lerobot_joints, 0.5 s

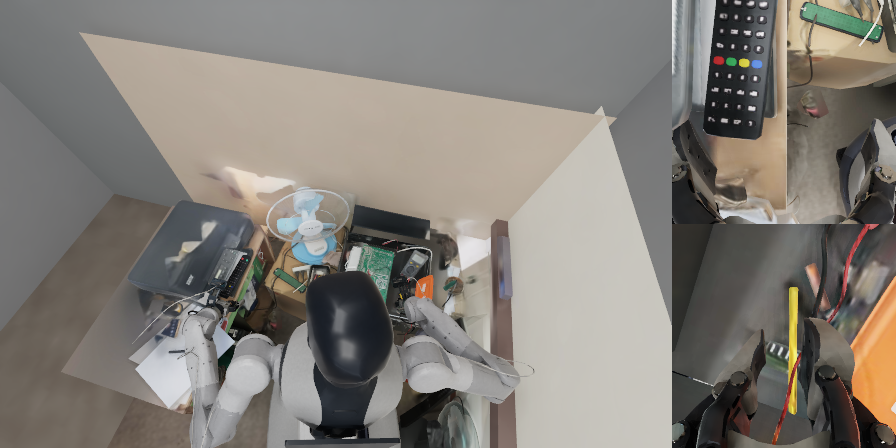R joints -117 -22 81 -128 -39 29 53, 316 -296 45, 45 5 -89, 22 -98 5, 25. L joints 131 -66 -129 -116 46 -34 -48, 304 459 131, 69 -16 -71, -23 -97 0, 113. Camera -111 16 1399, 53 -1 -85, -1 -100 0
{"right_j1.pos": -117.1, "right_j2.pos": -22.5, "right_j3.pos": 81.2, "right_j4.pos": -128.4, "right_j5.pos": -38.7, "right_j6.pos": 28.5, "right_j7.pos": 53.4, "right_grip.pos": 20, "left_j1.pos": 130.7, "left_j2.pos": -65.5, "left_j3.pos": -128.5, "left_j4.pos": -115.8, "left_j5.pos": 45.9, "left_j6.pos": -34.4, "left_j7.pos": -48.4, "left_grip.pos": 89}

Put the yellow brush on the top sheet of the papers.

{"right_j1.pos": -119.4, "right_j2.pos": -22.0, "right_j3.pos": 82.7, "right_j4.pos": -127.5, "right_j5.pos": -38.1, "right_j6.pos": 27.6, "right_j7.pos": 51.7, "right_grip.pos": 19, "left_j1.pos": 130.6, "left_j2.pos": -65.5, "left_j3.pos": -128.5, "left_j4.pos": -115.8, "left_j5.pos": 45.9, "left_j6.pos": -34.3, "left_j7.pos": -48.5, "left_grip.pos": 90}
